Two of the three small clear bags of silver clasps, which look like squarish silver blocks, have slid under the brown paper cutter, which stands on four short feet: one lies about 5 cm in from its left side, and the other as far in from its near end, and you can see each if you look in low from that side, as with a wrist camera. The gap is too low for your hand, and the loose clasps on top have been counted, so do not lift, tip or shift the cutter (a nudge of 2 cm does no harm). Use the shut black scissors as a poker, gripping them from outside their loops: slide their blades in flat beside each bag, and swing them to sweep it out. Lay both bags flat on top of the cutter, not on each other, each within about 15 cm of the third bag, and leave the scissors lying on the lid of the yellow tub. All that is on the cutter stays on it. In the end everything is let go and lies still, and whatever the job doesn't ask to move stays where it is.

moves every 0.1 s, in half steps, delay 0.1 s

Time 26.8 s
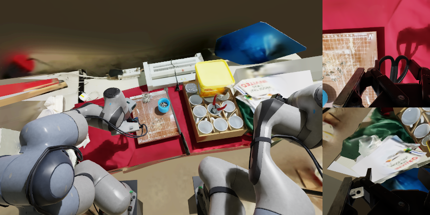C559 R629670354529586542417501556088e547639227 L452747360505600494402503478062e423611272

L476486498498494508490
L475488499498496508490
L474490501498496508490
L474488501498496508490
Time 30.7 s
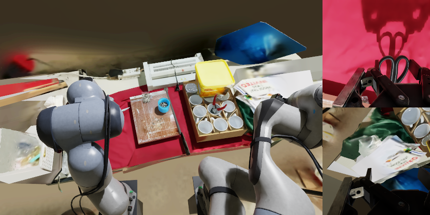C559 R629670354529586542417501556088e547639227 L412760389501600499450502587062e448616310

L469558542502538504490
L509546540502524504490
L543536538504512505490
L540522530505506503490
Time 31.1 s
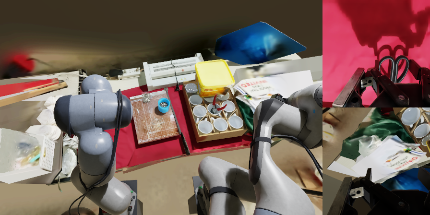C559 R629670354529586542417501556088e547639227 L411768393499600497468503595062e452621321

L550512529
L556506527505496503490
L565504531505494503490
L576504532504494505490
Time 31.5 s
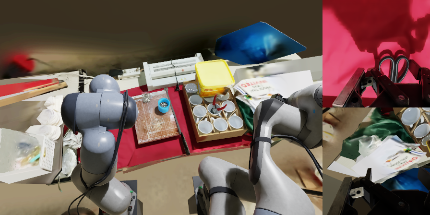C559 R629670354529586542417501556088e547639227 L421770396499600497471502596062e456623322

L580504534504496505490
L576506532503496506490
L564506530503496506490
L551506527501496505490
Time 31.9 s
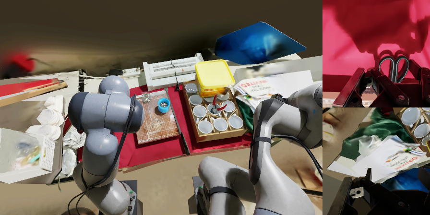C559 R629670354529586542417501556088e547639227 L436770400499600498470502595062e460623321

L524504518501508505490
L504504509501520505490
L488502500501532505490
L481502496502540504490
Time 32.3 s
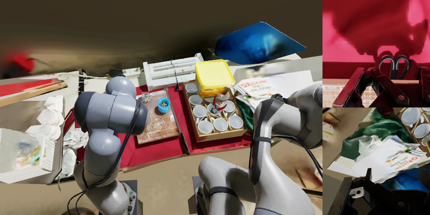C559 R629670354529586542417501556088e547639227 L444771402497600498475501597062e463624321

L476500493503544502490
L475500488502546501490
L471500483503546499490
L473496480503546499490
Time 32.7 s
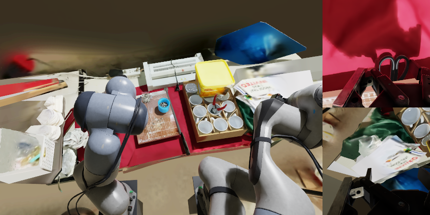C559 R629670354529586542417501556088e547639227 L443771402495600498496502600062e463624321

L474496473504548498490
L475496467504548498490
L477496464502548497490
L478496462501546498490
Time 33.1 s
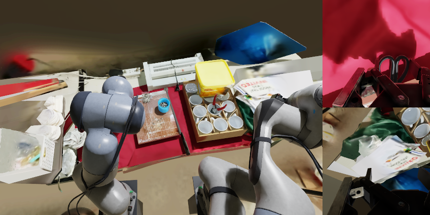C559 R629670354529586542417501556088e547639227 L441771402494600500519501598062e460623321

L480496463499546497490
L482496464502548497490e456480480
L483496465502548497490
L484496463502548497490
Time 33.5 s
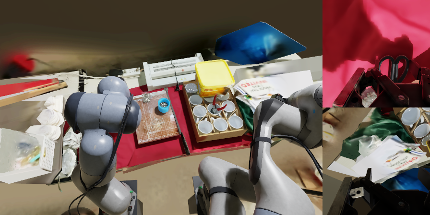C559 R629670354529586542417501556088e547639227 L440771400495600501541501591062e457622320

L483496461499548497490
L483496461499548497490
L483496461501548498490
L483496461502548497490
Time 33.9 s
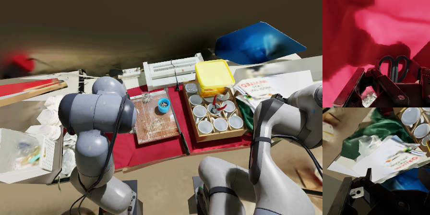C559 R629670354529586542417501556088e547639227 L439771398495600502561502579062e454621319

L486496460502548497490
L488496461501548498490
L482496460501540498490
L476496458501532498490e457482475
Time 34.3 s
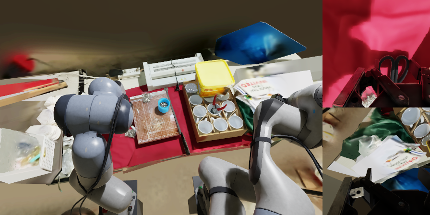C559 R629670354529586542417501556088e547639227 L438771395496600502578501563062e452620318

L468496459501520498490e452484475
L460496456501512498490
L461496459501506498490
L470496464
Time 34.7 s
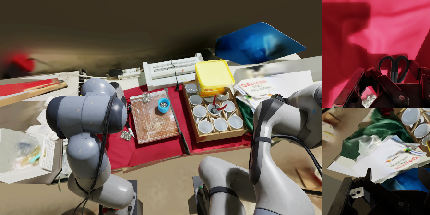C559 R629670354529586542417501556088e547639227 L435771393497600502584502555062e447619317

L482454471
L489410475
L497392468502490497490
L507384460503474495490
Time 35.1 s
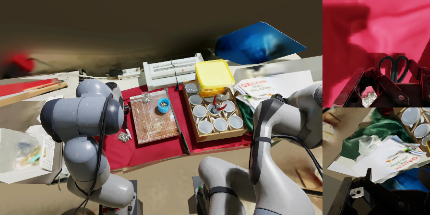C559 R629670354529586542417501556088e547639227 L433768391495600501585503553062e445617313

L520404445504460493490
L528428435502452492490
L530450432500452493490
L527464437500456493490
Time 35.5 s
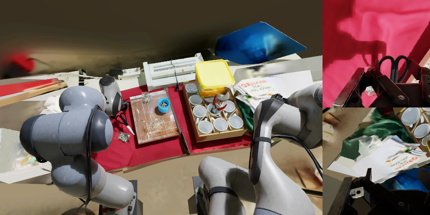C559 R629670354529586542417501556088e547639227 L435754387497600501573502568062e441612299

L524472447501462494490
L517478462502474497490
L514480467502480497490
L512480470502482497490
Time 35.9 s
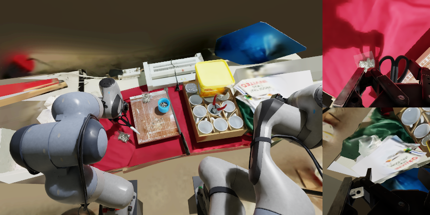C559 R629670354529586542417501556088e547639227 L438751381498600500560502580062e439610292

L512480470502482497490
L511480469502482497490e499494453
L511480469502482497490e498494451
L508478470502480497490
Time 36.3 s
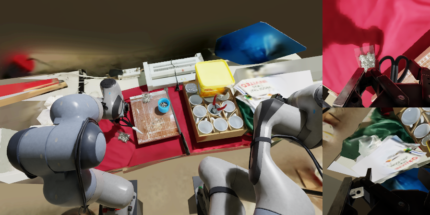C559 R629670354529586542417501556088e547639227 L440750379498600499554502584062e439610289

L504480472503484495490
L503484479503488495490
L502486480503492495490
L501488482503494495490
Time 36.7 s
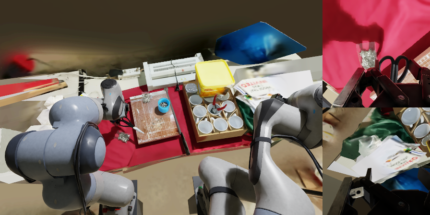C559 R629670354529586542417501556088e547639227 L440749378498600499549502587062e439609287

L502490485502496497490
L501490487502496497490
L503490488502496497490
L503492490
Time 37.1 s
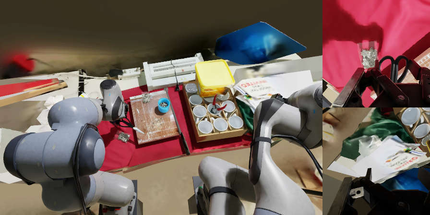C559 R629670354529586542417501556088e547639227 L440749377498600499548502588062e439609285

L504494493
L504498498
hold
L501502503
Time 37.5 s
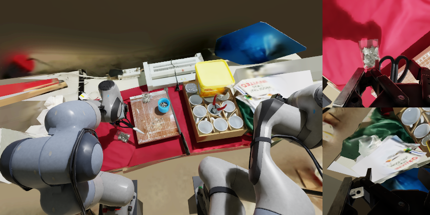C559 R629670354529586542417501556088e547639227 L441747375500600500546500589062e439609282

L500504504
L500504504
L500504504
L498504503
L498504503
L498504503
L498504503
L508502491499484502490
L517498478498468503490
L527496465499454506490
